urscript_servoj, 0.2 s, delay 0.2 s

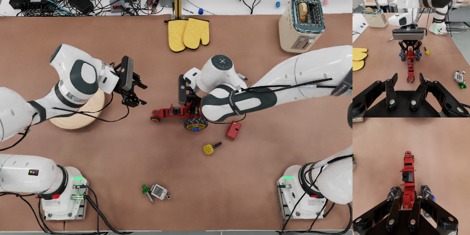R joints 32 15 22 -131 10 157 -45, 316 -36 117, -2 26 -96, 100 1 -2, 36. L joints -5 -21 -36 -151 -73 137 104, 319 151 246, -2 -64 -77, -100 0 2, 70. Camera -84 15 1045, 36 1 -93, -1 -100 -1
servoj([0.5665, 0.2647, 0.3784, -2.2875, 0.1664, 2.7318, -0.7897]) # right
rq_move(153) # right
servoj([-0.0833, -0.3735, -0.6288, -2.6372, -1.2660, 2.3885, 1.8103]) # left
rq_move(55) # left

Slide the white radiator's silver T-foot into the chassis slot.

servoj([0.5664, 0.2649, 0.3790, -2.2849, 0.1672, 2.7232, -0.7904]) # right
rq_move(152) # right
servoj([-0.0833, -0.3696, -0.6288, -2.6355, -1.2660, 2.3894, 1.8103]) # left
rq_move(57) # left
